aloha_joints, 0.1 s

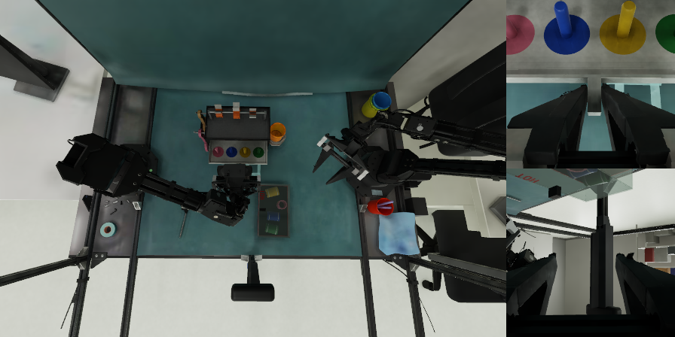R joints -28 -34 55 60 66 78, -51 -207 209, -61 55 -57, -67 -75 -2, 45. L joints -22 28 3 45 86 -127, -11 50 106, 77 1 -64, 1 -100 -1, 10. Camera -154 5 783, 21 -1 -98, 1 -100 1
[-0.385, 0.480, 0.044, 0.793, 1.509, -2.209, 0.15, -0.482, -0.589, 0.964, 1.054, 1.159, 1.366, 0.68]

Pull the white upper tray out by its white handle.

[-0.420, 0.489, 0.022, 0.777, 1.524, -2.221, 0.00, -0.482, -0.589, 0.964, 1.054, 1.159, 1.366, 0.69]
